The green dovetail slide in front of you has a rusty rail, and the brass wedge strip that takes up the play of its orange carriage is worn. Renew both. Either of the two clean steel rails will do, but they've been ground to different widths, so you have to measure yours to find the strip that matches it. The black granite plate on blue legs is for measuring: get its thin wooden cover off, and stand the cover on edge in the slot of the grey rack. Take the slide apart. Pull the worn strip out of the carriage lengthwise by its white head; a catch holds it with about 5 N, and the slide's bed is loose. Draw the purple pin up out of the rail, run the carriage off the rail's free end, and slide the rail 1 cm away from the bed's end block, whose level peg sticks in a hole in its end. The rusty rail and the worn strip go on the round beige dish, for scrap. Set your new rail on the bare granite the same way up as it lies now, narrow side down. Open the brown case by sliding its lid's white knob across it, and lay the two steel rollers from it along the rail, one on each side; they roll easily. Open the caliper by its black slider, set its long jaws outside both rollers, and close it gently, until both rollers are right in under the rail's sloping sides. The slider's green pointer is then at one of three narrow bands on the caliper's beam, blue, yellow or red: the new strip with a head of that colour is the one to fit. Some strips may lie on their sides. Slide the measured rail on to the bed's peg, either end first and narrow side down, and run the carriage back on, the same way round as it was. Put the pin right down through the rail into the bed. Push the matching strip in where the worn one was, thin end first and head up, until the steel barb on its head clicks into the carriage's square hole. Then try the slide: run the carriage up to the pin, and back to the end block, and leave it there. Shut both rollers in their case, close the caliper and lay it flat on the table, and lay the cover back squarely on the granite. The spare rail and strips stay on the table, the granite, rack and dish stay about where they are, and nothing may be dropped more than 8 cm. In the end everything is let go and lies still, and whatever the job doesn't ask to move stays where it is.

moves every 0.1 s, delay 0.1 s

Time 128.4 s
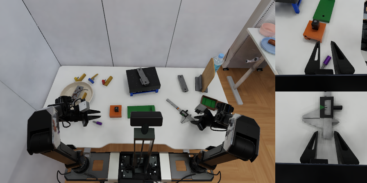C556 R583708338457579543573502568036 L450690338584547527530499405025

R491495501497516499512
R490497501497515499500
R491496502497514499500
R491495502497514499500
R491495502497515499500
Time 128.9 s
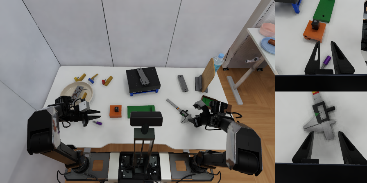C556 R581705339474584548592507538054 L450690338584547527530499405025

R490495502496515500500
R490494502496514500500
R491494502496514500500
R491494501496515500500
R491495501496515500500
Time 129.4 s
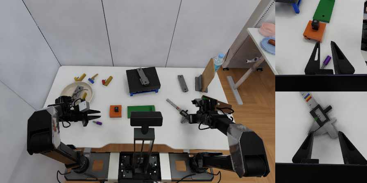C556 R579703340489588546599508507054 L450690338584547527530499405025

R491496501496515500500
R491498502495515500500
R491499502495515500500
R492500502495515500500
R492501501495515499500
